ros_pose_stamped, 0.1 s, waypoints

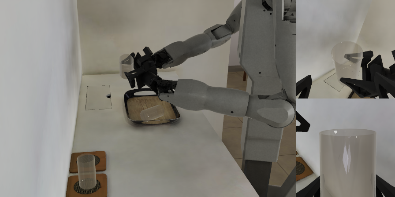R 640 26 337, 66 75 1, 62 -55 57, 65. L 581 113 361, 73 -66 18, -68 -66 32, 89. Base. Camera 271 1528 813, 16 -91 -38, -98 -17 0
right_pose: {position: {x: 0.6402, y: 0.0258, z: 0.3369}, orientation: {x: -0.525, y: -0.468, z: -0.705, w: 0.088}}
right_gripper: {position: 0.0651}
left_pose: {position: {x: 0.5808, y: 0.1128, z: 0.3607}, orientation: {x: 0.628, y: -0.128, z: 0.660, w: 0.392}}
left_gripper: {position: 0.0889}
base: {forward: 0.0000, left: 0.0000, turn_left: 0.000}

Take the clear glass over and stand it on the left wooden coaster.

right_pose: {position: {x: 0.6398, y: 0.0317, z: 0.3394}, orientation: {x: -0.525, y: -0.468, z: -0.705, w: 0.088}}
right_gripper: {position: 0.0496}
left_pose: {position: {x: 0.5809, y: 0.1089, z: 0.3628}, orientation: {x: 0.623, y: -0.134, z: 0.660, w: 0.399}}
left_gripper: {position: 0.0900}
base: {forward: -0.0006, left: -0.0002, turn_left: 0.001}
